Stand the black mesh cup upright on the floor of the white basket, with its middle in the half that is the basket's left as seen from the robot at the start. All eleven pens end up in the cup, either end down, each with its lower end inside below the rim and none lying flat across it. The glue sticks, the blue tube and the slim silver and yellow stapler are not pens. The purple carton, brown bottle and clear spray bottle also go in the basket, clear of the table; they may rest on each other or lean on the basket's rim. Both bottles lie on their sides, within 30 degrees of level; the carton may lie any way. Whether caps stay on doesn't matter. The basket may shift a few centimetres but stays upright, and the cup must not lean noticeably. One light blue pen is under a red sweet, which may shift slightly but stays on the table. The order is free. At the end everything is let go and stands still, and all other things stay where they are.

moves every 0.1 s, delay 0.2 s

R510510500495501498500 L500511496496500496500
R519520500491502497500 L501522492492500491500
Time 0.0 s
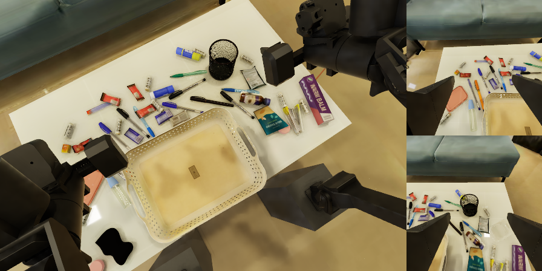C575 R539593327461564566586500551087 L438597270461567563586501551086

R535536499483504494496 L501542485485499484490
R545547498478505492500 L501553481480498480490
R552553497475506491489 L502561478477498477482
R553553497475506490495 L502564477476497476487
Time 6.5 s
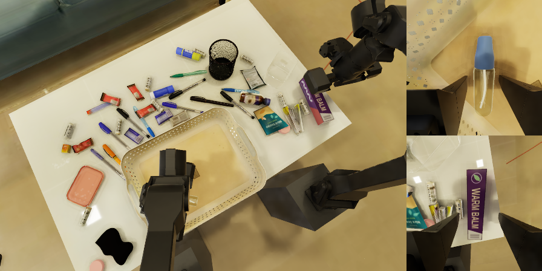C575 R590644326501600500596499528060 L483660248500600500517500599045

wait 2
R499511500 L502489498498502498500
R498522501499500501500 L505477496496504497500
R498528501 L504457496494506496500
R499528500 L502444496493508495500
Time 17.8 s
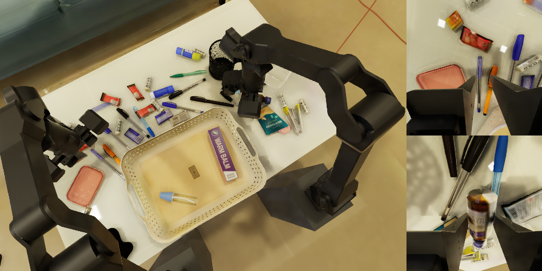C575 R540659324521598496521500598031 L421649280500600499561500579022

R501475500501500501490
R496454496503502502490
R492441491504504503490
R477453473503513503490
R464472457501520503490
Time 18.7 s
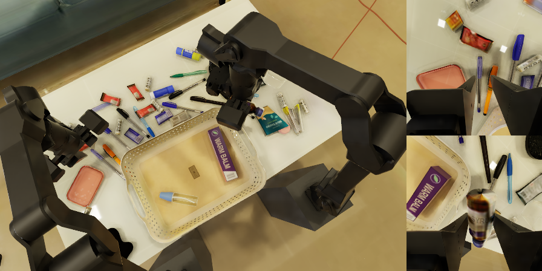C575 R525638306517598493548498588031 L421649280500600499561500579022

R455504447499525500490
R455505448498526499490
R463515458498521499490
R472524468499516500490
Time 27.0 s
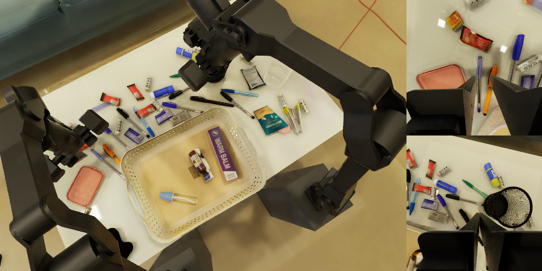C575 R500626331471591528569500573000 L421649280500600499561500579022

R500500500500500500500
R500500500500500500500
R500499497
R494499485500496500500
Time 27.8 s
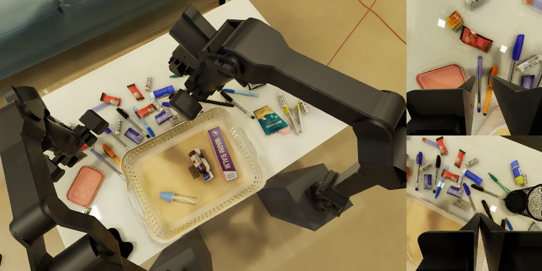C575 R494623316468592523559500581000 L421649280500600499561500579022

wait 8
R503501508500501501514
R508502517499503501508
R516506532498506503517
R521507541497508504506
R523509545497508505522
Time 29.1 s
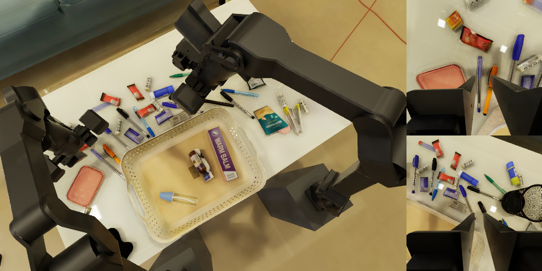C575 R496624321467592523561502579011 L421649280500600499561500579022

R522509543497507505509
R516506532498505503511
R511504522498504502500
R504501509
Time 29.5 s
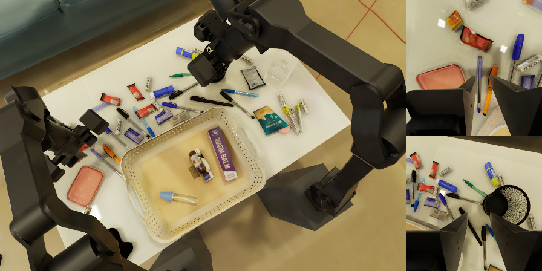C575 R505627338464590523569509572033 L421649280500600499561500579022

R501501503
hold
hold
hold
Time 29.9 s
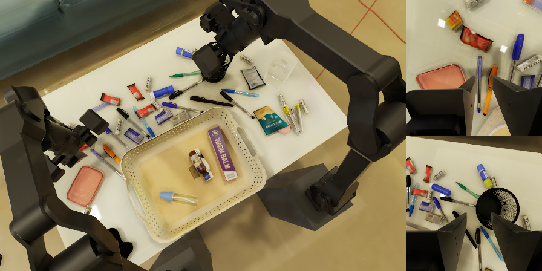C575 R507627342463590523570511570036 L421649280500600499561500579022

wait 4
R497509501
R494517502501500501500
R491523505
R490524505
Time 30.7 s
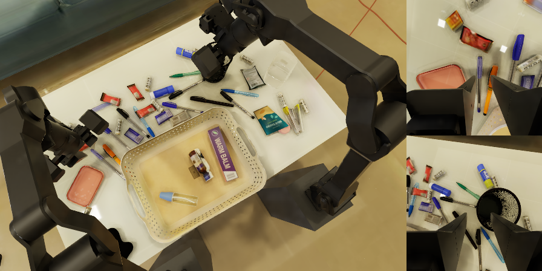C575 R506630342463590523570511570036 L421649280500600499561500579022

R492520505
R493517505
R496510503501500500464
R499505501501500500464
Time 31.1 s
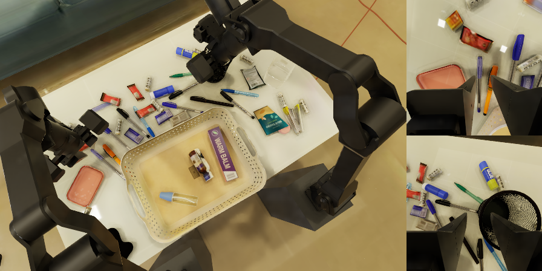C575 R502639344462590523570511571036 L421649280500600499561500579022

R500501500500500500479
hold
hold
hold
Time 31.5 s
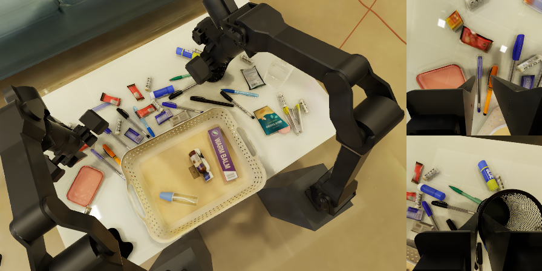C575 R502640344463590524570510571003 L421649280500600499561500579022

hold
R499489496
R498478493
R494463482500498499497
R492454473
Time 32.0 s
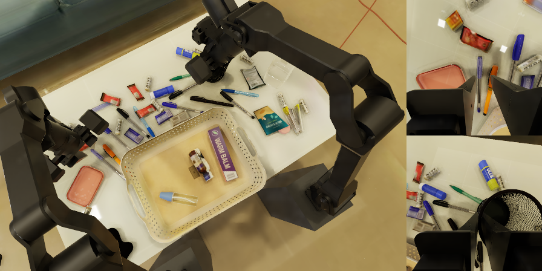C575 R502638343463590524570510571003 L421649280500600499561500579022

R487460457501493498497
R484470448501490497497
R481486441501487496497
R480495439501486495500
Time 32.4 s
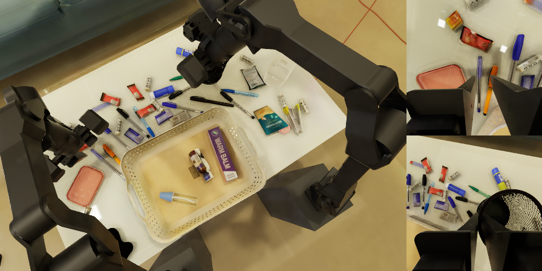C575 R498622330463590522566509575001 L421649280500600499561500579022

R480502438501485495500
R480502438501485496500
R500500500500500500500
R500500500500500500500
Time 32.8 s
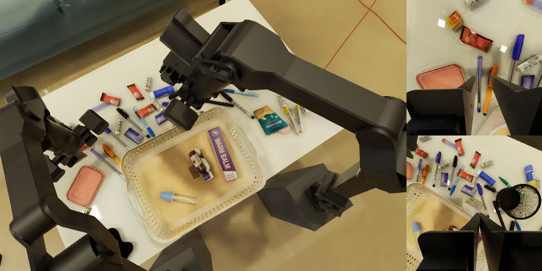C575 R489620305464592516549504587000 L421649280500600499561500579022

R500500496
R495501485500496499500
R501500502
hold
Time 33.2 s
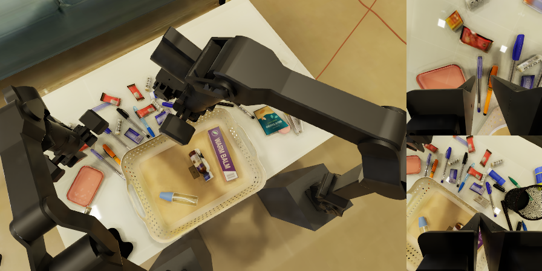C575 R488620301464592514546504589000 L421649280500600499561500579022

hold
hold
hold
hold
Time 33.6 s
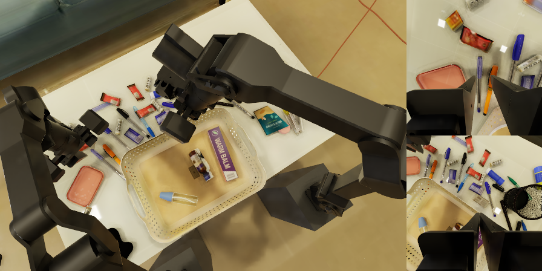C575 R488620302464592514547504588000 L421649280500600499561500579022

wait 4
R504505511502503500514
R507511522505505499510
R512518538508509499526
R514522547509511500513
R512519540508510500517
R508513529506507500505
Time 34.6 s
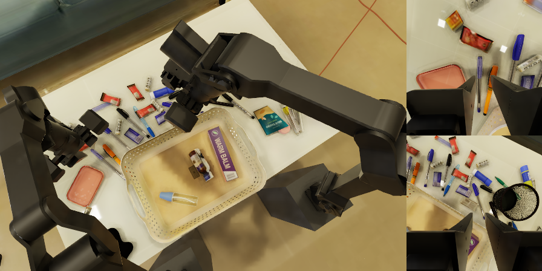C575 R491625313467591525555497584025 L421649280500600499561500579022

R503507512503503500505
R501503504
hold
hold
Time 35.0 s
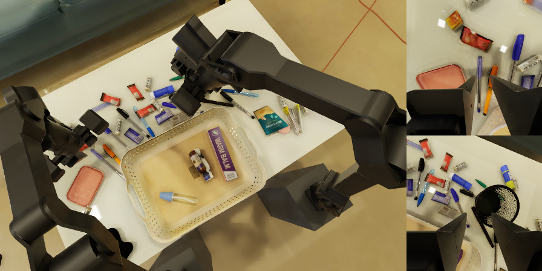C575 R495630323469589534562492578036 L421649280500600499561500579022

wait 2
R497511504
R494522508499500500500
R491529510
R491528511
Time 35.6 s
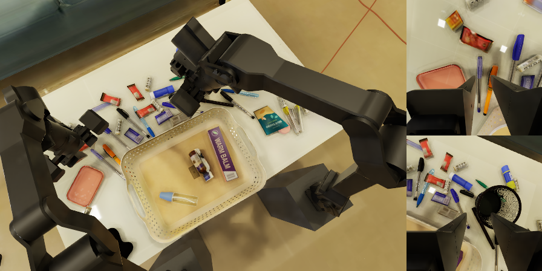C575 R494632324469589534562492578036 L421649280500600499561500579022

R491525510
R492523509
R496514505500500500463
R499506501500499499463
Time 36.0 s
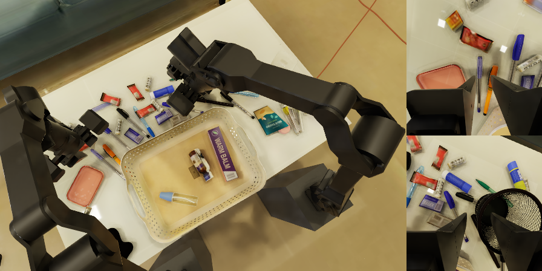C575 R490643328469589533562492578036 L421649280500600499561500579022

R500500500500499500479
hold
hold
hold
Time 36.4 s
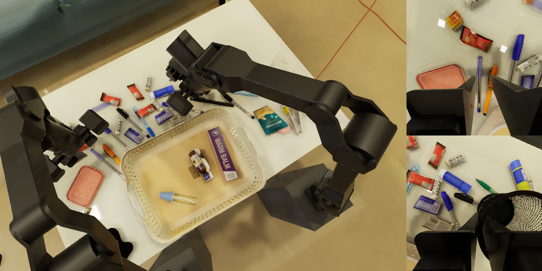C575 R489645328469589533561492579003 L421649280500600499561500579022

hold
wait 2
R500492499494500496497
R501484497489500493497
R501479496487500492497
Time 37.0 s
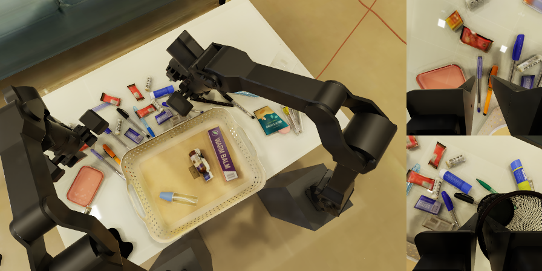C575 R489645328470590532561492579003 L421649280500600499561500579022

R501483497487501492497
R500490498492500495497
R501497499497500499497
hold
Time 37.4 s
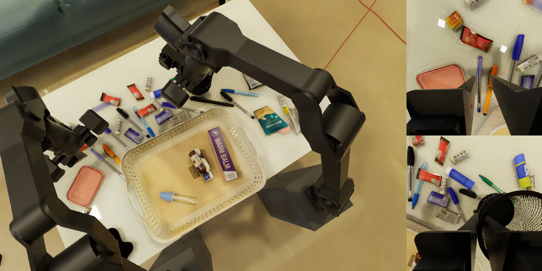C575 R490638327480596517560499580003 L421649280500600499561500579022

hold
hold
hold
hold
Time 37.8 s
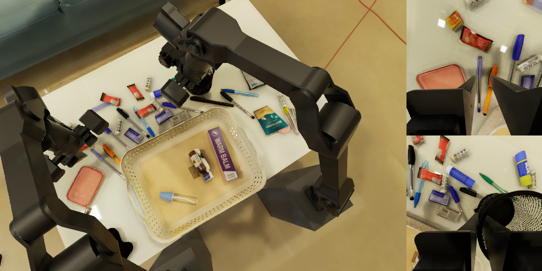C575 R490638327480597515561500579003 L421649280500600499561500579022

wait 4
R498489493
R497480486
R494470473500498500497
R492468464500496499497
R490474456500493499497
R490480452500491499497
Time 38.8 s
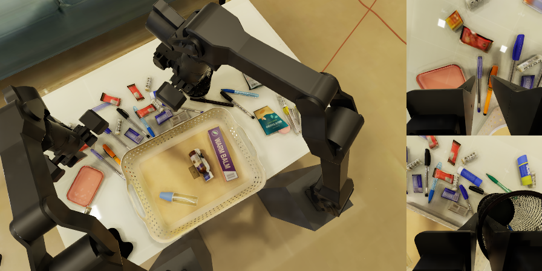C575 R488629319479597515559500581003 L421649280500600499561500579022

R490490450500489499497
R489496449500487499497
R489500448499486499497
R488501448499486500497
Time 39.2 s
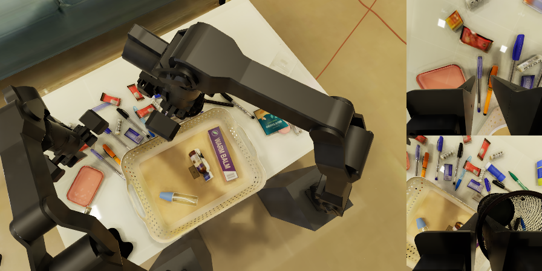C575 R483621300479597512547500588003 L421649280500600499561500579022

R488501448500487500497
R488501448500486500497
R488501449500486500497
R488501449500486500497
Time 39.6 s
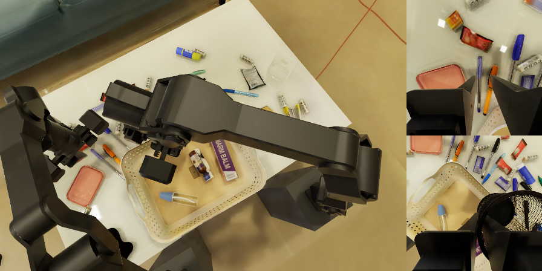C575 R478621279477597507530500596003 L421649280500600499561500579022

R491500459500490500497
R493500469500492501497
R497501487501496500497
R499501496
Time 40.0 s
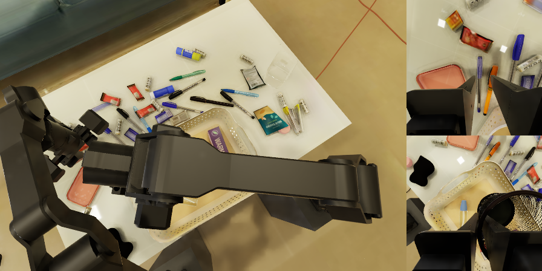C575 R474621260475597503513500599003 L421649280500600499561500579022

hold
hold
hold
R499513500
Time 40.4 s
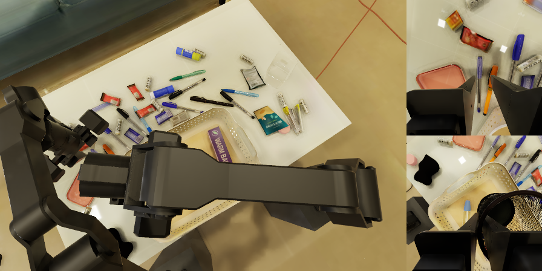C575 R474621258475597503511500599003 L421649280500600499561500579022

R499525500
R499538500
R500544500
R500541500
R500534500
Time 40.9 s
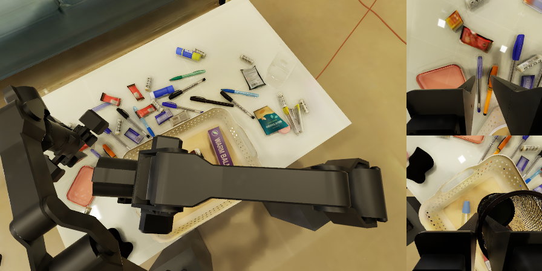C575 R473632258476597503511500599003 L421649280500600499561500579022

R499523500
R500518500
R501509500499500500523
R500503500500500500523
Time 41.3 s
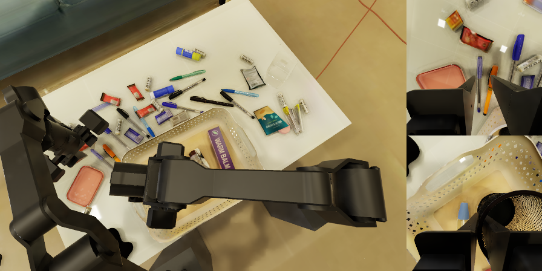C575 R473645258475597503511500599003 L421649280500600499561500579022

R500501500500500500519
hold
hold
hold
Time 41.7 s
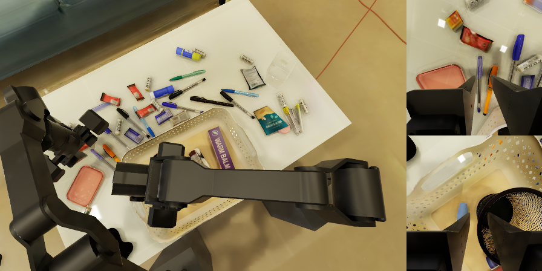C575 R473646258475597503511500599026 L421649280500600499561500579022

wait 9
R503488500 L503509498
R506476499 L506518496
R518459503501502503500 L506522496
R529451506502504506500 L504520497
R543457516504508511500 L502517500
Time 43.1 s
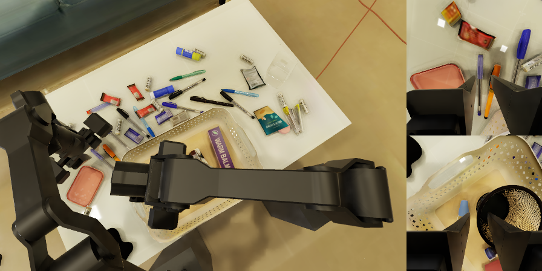C575 R476640258475597503511500599026 L422653279500600499561500579022

R552467523505511516500 L501516500
R557474527505512519500 L500514500
R557474528505512520500 L500514500
R558475527504511520500 L500509500499500500477
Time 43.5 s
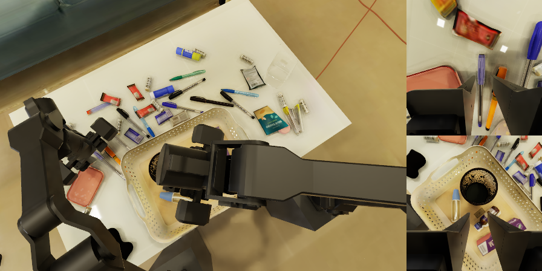C575 R493623265459590512523498597026 L423660278500600500561500579022

R558476527503511520500 L501504499499500500477
R556478526502509519500 L500501499499500500490
R554480525502508518500 L501501499500500499491
R541486518501505513500 L500501499500500500491
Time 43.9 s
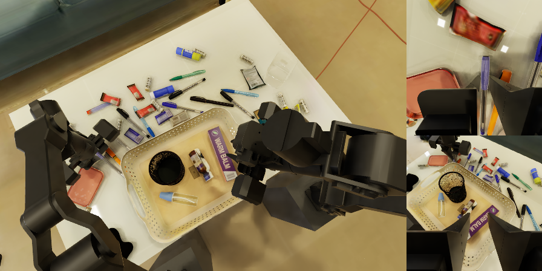C575 R517613277438575525539502592026 L423662278500600499561501579009

R528492511501503509500 L500501499500500500491
R513497504500501504500 L501501499
R504500501
hold
